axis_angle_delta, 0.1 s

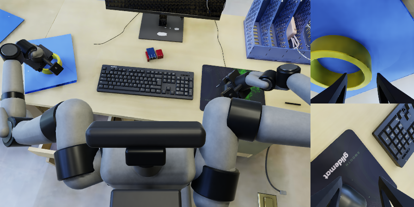R 333 -291 100, 14 47 -87, 70 58 43, 50. L 491 481 60, 18 24 -95, -85 52 -3, 40. Camera -113 -9 859, 46 -1 -89, -1 -100 1

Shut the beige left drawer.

right position: 0.0 0.0 0.0; rotation: 0.42 -0.01 0.91 0.1
left position: -4.0 1.0 2.0; rotation: 0.05 -0.30 0.95 1.1; gripper: 4.1
